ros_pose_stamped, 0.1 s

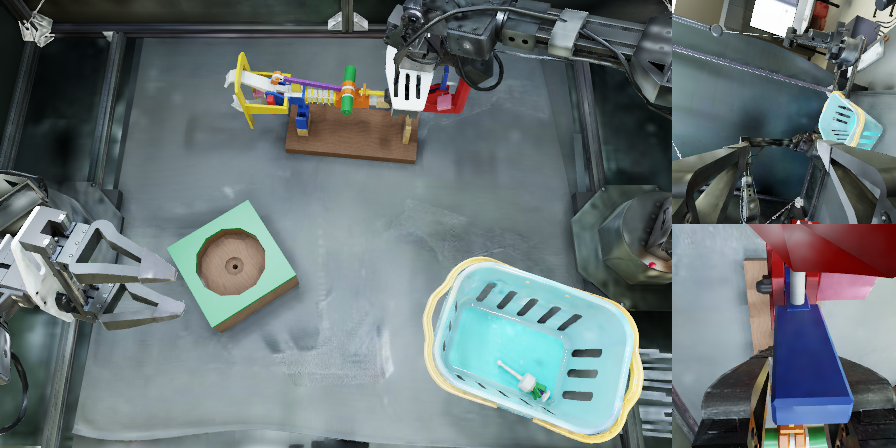R 205 -80 124, 1 3 -100, -100 7 -1, 19. L -154 156 384, -25 -97 -7, -25 14 -96, 60. Camera -248 -5 862, 32 2 -95, 2 -100 -2
right_pose: {position: {x: 0.2049, y: -0.0797, z: 0.1242}, orientation: {x: -0.681, y: 0.732, z: 0.005, w: 0.014}}
right_gripper: {position: 0.0185}
left_pose: {position: {x: -0.1540, y: 0.1560, z: 0.3839}, orientation: {x: 0.013, y: -0.732, z: 0.657, w: 0.179}}
left_gripper: {position: 0.0597}

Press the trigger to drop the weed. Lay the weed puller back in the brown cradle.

right_pose: {position: {x: 0.2026, y: -0.0815, z: 0.1252}, orientation: {x: -0.679, y: 0.734, z: 0.013, w: 0.011}}
right_gripper: {position: 0.0000}
left_pose: {position: {x: -0.1590, y: 0.1509, z: 0.3754}, orientation: {x: 0.005, y: -0.740, z: 0.651, w: 0.169}}
left_gripper: {position: 0.0603}
